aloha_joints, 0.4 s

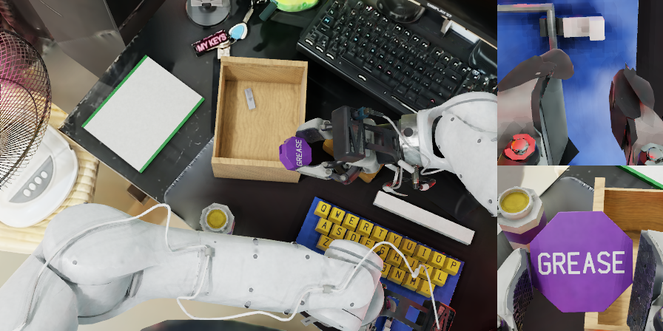R joints 0 -66 -41 -53 -45 -50 -50, 453 -29 192, -17 92 -35, 98 18 0, 49. L joints 27 -98 9 -72 39 -19 -52, 238 -190 59, -10 -36 -93, -97 25 0, 18. Camera 186 4 1079, 25 4 -97, 17 -98 0
[0.473, -1.703, 0.158, -1.248, 0.680, -0.329, -0.915, 0.15, 0.000, -1.148, -0.712, -0.927, -0.786, -0.869, -0.874, 0.41]

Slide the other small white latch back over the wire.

[0.503, -1.792, 0.173, -1.140, 0.697, -0.330, -0.893, 0.15, 0.000, -1.148, -0.712, -0.928, -0.786, -0.869, -0.874, 0.31]
